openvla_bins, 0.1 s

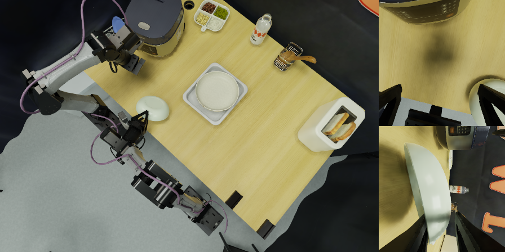R -189 -47 993, 45 -78 42, 13 -41 -90, 31. L -244 -271 952, 8 -11 99, 86 52 -1, 89. Camera 1072, 0 -21 -98

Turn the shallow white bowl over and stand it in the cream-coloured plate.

132 121 127 127 129 127 54 128 129 128 128 128 128 254
